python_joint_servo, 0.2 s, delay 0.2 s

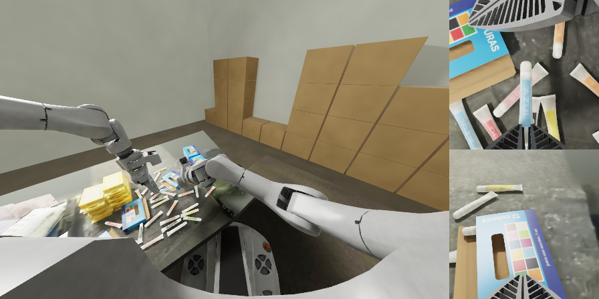R joints -45 -1 -61 -87 55 -51 -31, 303 283 34, 55 54 -64, 70 -71 0, 0. L joints -50 73 154 -109 -51 44 -41, 199 361 58, 10 -17 -98, -85 -52 0, 4. Base. Camera -237 25 554, 86 0 -51, 0 -100 0
right.servo_j([-0.785, -0.024, -1.060, -1.513, 0.964, -0.888, -0.532])
right.gripper.move(0.000)
left.servo_j([-0.877, 1.275, 2.694, -1.902, -0.891, 0.770, -0.710])
left.gripper.move(0.004)
base.move(0.000, 0.000, 0.000)

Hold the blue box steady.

right.servo_j([-0.791, -0.032, -1.064, -1.518, 0.961, -0.882, -0.529])
left.servo_j([-0.733, 1.159, 2.547, -1.746, -1.130, 0.918, -0.577])
left.gripper.move(0.002)
